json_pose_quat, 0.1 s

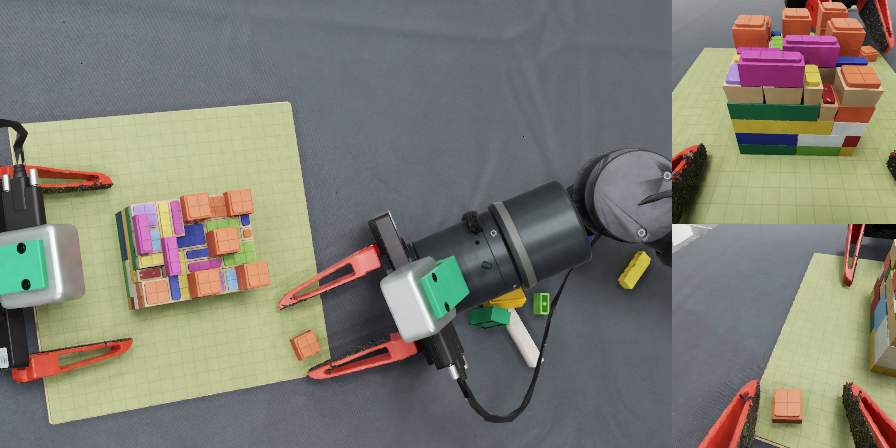R 308 -88 18, -34 82 -46, 93 38 -1, 47. L 356 57 9, 10 -93 -34, -99 -11 0, 98. Camera 303 190 704, 10 -39 -91, -5 -92 39
{"right": {"position": [0.308, -0.088, 0.018], "rotation": [0.434, -0.478, -0.708, -0.287], "gripper": 0.047}, "left": {"position": [0.356, 0.057, 0.009], "rotation": [0.383, 0.609, -0.547, 0.428], "gripper": 0.098}}

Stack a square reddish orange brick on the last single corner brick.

{"right": {"position": [0.317, -0.090, 0.033], "rotation": [0.294, -0.515, -0.777, -0.211], "gripper": 0.048}, "left": {"position": [0.354, 0.059, 0.003], "rotation": [0.379, 0.614, -0.547, 0.425]}}
